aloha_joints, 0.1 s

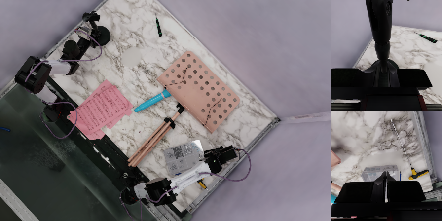R joints -20 115 93 -53 3 11, 385 -447 73, 22 -14 -97, -52 -85 1, 0. L joints 14 102 30 65 0 0, 429 417 90, 96 25 -13, 25 -97 0, 18. Camera 326 -212 1408, 5 6 -100, 71 -71 -1
[0.244, 1.773, 0.518, 1.131, -0.005, -0.005, 0.20, -0.350, 1.999, 1.625, -0.933, 0.058, 0.188, 0.00]

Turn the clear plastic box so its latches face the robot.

[0.247, 1.761, 0.530, 1.243, -0.008, -0.006, 0.00, -0.105, 1.813, 1.407, -0.748, 0.293, 0.554, 0.00]
